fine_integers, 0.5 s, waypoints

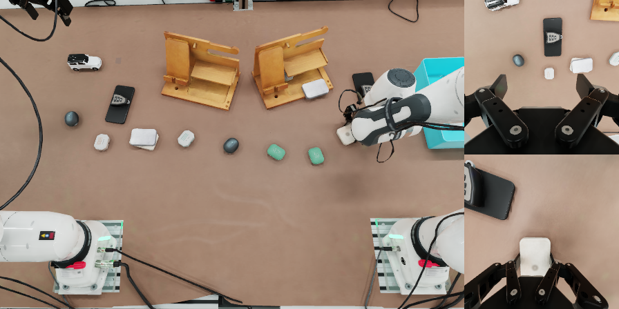R 378 -386 8, -1 0 -100, -92 -40 1, 66. L 541 508 419, -4 6 -100, -23 -97 -5, 88. Camera -48 26 1045, 32 2 -95, -1 -100 -3
37763,-38614,813,26232,-17238,-197,6641,54088,50820,41879,-30683,3568,675,8778

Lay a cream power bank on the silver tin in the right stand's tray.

38878,-37959,4640,26231,-17266,-67,2595,54088,50821,41884,-30683,3569,674,8775
